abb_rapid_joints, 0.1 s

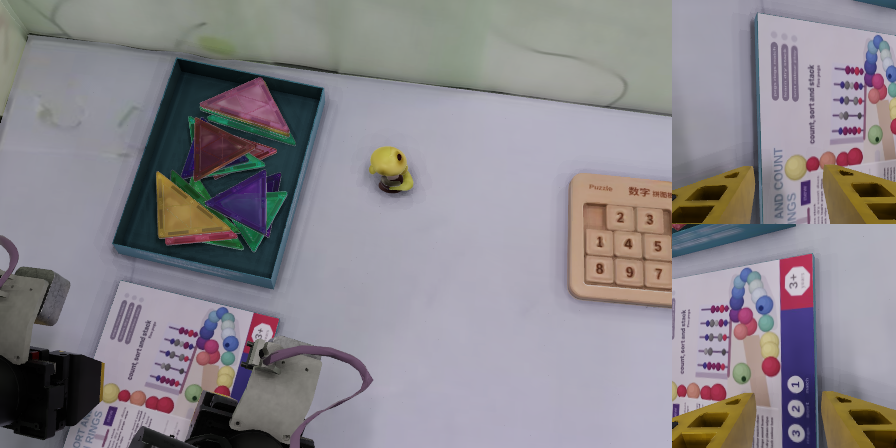R joints 77 95 53 -25 27 83, 154 92 59, 53 22 -82, -11 -94 -33, 33. L joints 36 60 29 -53 31 36, 173 250 58, 38 -36 -85, -11 -93 35, 35. Camera 56 -2 817, 35 4 -94, 11 -99 0
T_ROB_R: MoveAbsJ [76.7,94.9,52.8,-25.4,27.4,82.9], vmax, fine, tool0;
T_ROB_R: g_MoveTo 33.5;
T_ROB_L: MoveAbsJ [35.6,60.2,29.1,-52.6,30.8,36.0], vmax, fine, tool0;
T_ROB_L: g_MoveTo 35.0;

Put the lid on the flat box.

T_ROB_R: MoveAbsJ [77.1,96.5,51.3,-22.6,27.6,83.7], vmax, fine, tool0;
T_ROB_R: g_MoveTo 33.9;
T_ROB_L: MoveAbsJ [36.0,61.5,27.0,-49.4,30.6,36.2], vmax, fine, tool0;
T_ROB_L: g_MoveTo 34.0;
